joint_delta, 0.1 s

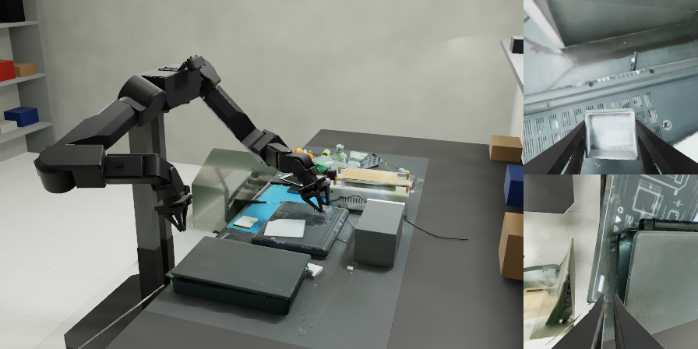R joints 28 64 -11 -125 -20 61 52, 213 -362 117, 28 2 -96, 96 6 29, 8. L joints 42 -7 -56 74 37 36 -60, 560 10 84, 54 -16 -83, -23 -97 4, 47. Camera 939 -1669 826, -32 88 -34, 94 34 0

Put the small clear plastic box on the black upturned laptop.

R500500500500500500500501 L492491495504495501500456
